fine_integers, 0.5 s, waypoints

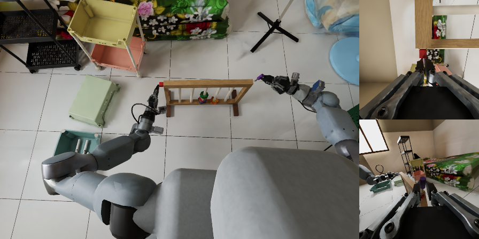R 553 -261 357, 40 91 -7, 90 -41 -14, 16. L 507 249 289, 98 -19 0, 0 0 -100, 4. Camera 75 114 1201, 28 1 -96, 6 -100 0
55321,-26088,35694,-16089,-8926,-13670,1553,50674,24887,28929,-11083,13467,-13479,430

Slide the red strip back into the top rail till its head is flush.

55317,-26073,35694,-16093,-8944,-13666,874,50885,23051,29045,-11067,13474,-13526,324
